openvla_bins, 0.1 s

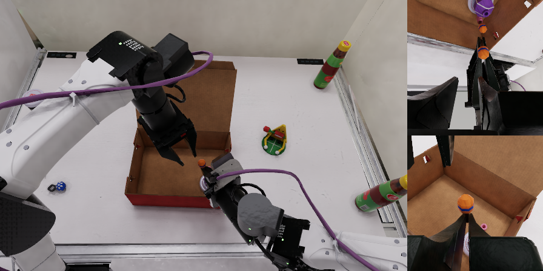R 3 82 599, -56 -65 51, 82 -52 23, 5. L -41 40 537, 23 54 81, 83 -55 13, 30. Camera 702, 4 -51 -86

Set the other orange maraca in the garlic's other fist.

126 129 128 130 128 126 0 128 128 128 128 128 128 88
